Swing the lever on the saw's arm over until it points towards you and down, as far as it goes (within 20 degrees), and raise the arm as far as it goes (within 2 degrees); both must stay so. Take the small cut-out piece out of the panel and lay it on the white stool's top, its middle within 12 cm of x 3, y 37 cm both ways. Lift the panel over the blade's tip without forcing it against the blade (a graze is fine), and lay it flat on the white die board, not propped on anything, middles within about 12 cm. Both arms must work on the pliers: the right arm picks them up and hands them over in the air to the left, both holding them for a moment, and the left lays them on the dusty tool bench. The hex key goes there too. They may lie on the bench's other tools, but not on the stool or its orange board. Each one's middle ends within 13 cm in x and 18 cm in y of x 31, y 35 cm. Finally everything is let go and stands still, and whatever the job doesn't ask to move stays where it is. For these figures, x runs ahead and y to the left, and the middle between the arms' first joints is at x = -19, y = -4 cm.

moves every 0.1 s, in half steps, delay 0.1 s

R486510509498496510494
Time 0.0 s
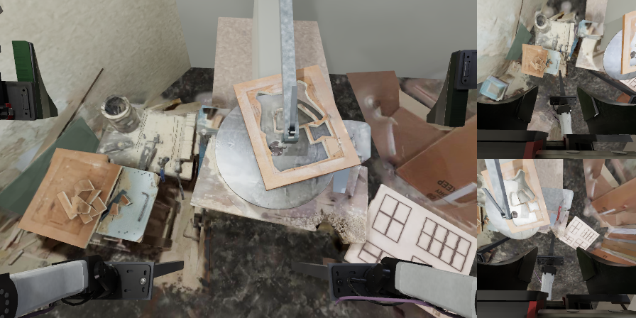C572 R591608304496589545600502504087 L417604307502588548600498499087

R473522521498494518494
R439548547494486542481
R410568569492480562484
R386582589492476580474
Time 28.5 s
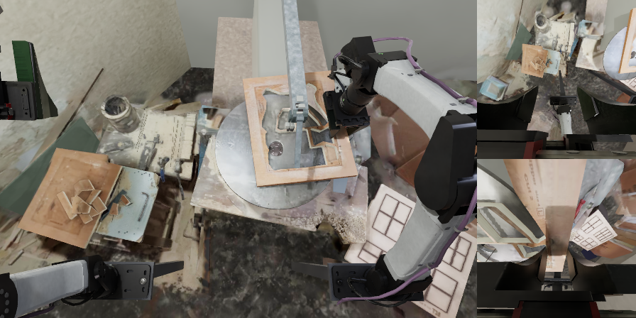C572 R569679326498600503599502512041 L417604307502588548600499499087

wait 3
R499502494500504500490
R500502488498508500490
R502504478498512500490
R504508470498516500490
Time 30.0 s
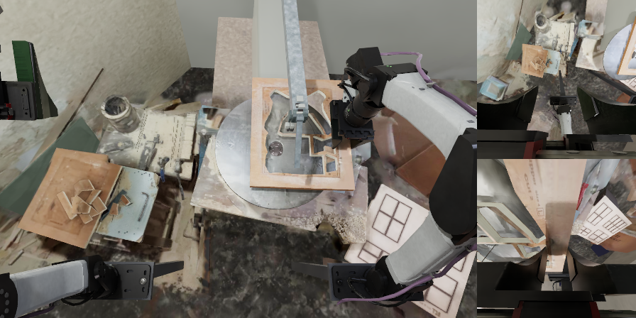C572 R569677315498600502600502495041 L417604307502588548600499499087

R503518476502522498490
R503520476500522498490
R502520478500522498490
R500522480500522498490
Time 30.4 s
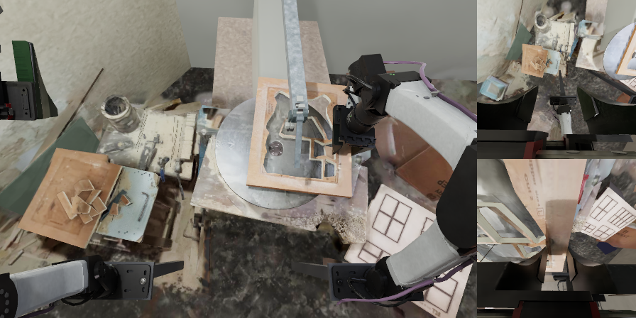C572 R569677311498600502599502487041 L417604307502588548600499499087

R501522486503516496490
R502520492503512496490
R504492499503508496490
R504464501502506498490
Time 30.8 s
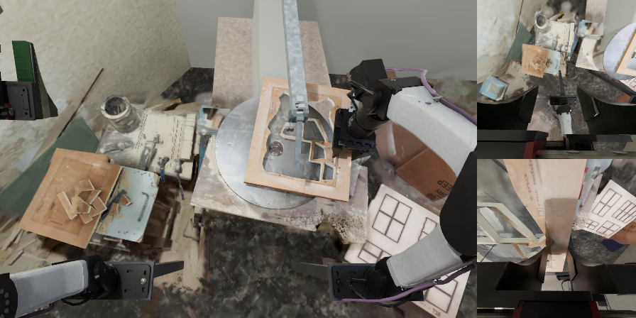C572 R569677309499600502598502481041 L417604307502588548600499499087

R504424503
R504390503
R502394498
R505416487495504497490
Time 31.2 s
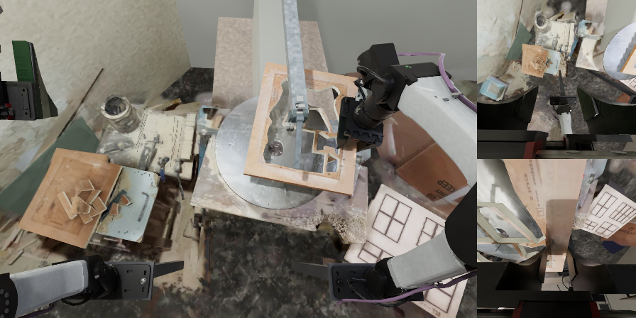C572 R568661314498600509598504481041 L417604307502588548600499499087

R505462475487504495490
R506494473485504495490
R506510479487504495490
R506512489491504496490
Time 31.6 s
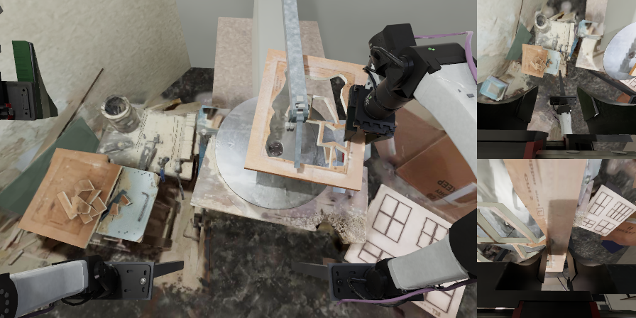C572 R569655311498600506598503481041 L417604307502588548600499499087

R505512495495504497490
R504512499495504497490
R504512499496504497490
R502512498
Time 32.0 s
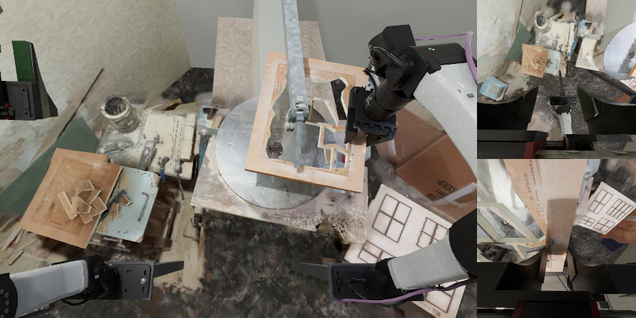C572 R569655311499600505598502480041 L417604307502588548600499499087

R502512500
R500510500
R500510500
R500510500
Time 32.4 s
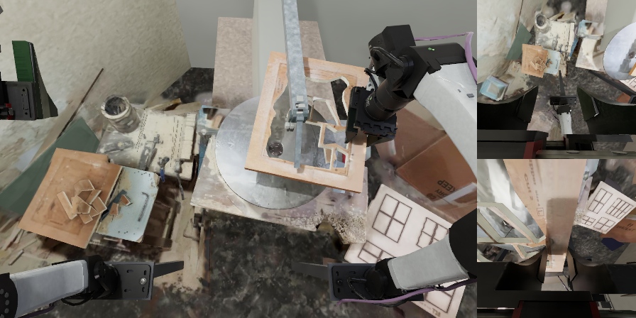C572 R569655311500600505598501479041 L417604307502588548600499499087

R500508500
R500506500
hold
hold
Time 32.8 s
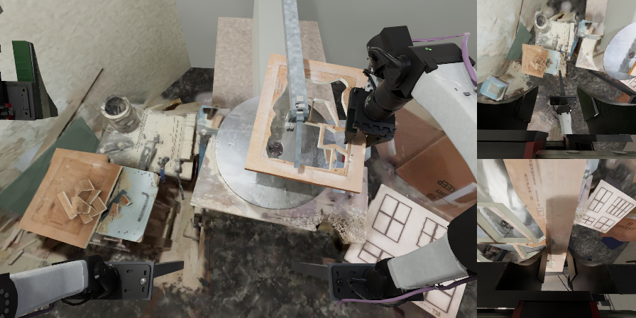C572 R569656311500600504598501479041 L417604307502588548600499499087

hold
R524502501500504500490
R549502502500508500490
R599502506500514500490
R644502507500520500490
R669506500500524500490
R673510494500526502490
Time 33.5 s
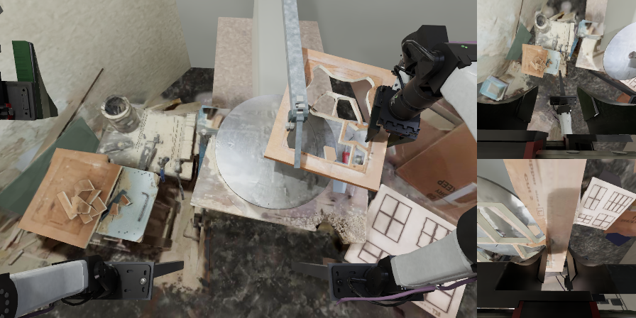C572 R589657311501600503593500463041 L417604307502588548600499499087

R664520478502530502490
R657526469506534501490
R649536451508540500490
R642552435508546500490
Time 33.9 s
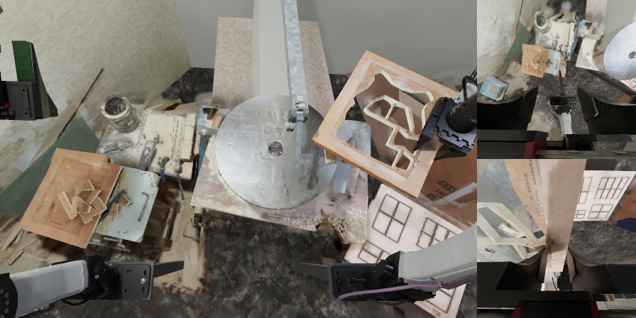C572 R617660304502600501580499440041 L417604307502588548600499499087

R631570420506550501490
R625576417506552501490
R613590415506556499490
R603600415509558498490
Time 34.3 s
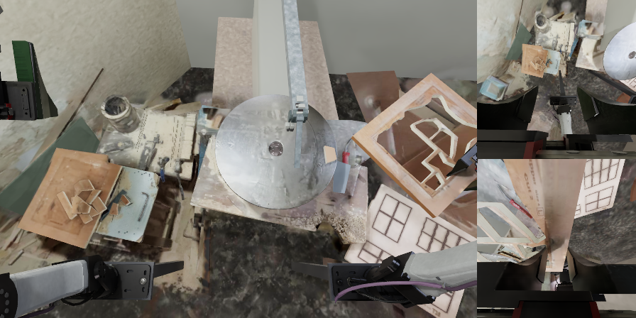C572 R638672287501600499556499417041 L417604307502588548600499499087

R582614409509560496490
R566624407507562493490
R543632409508560491490
R532638411508558489490
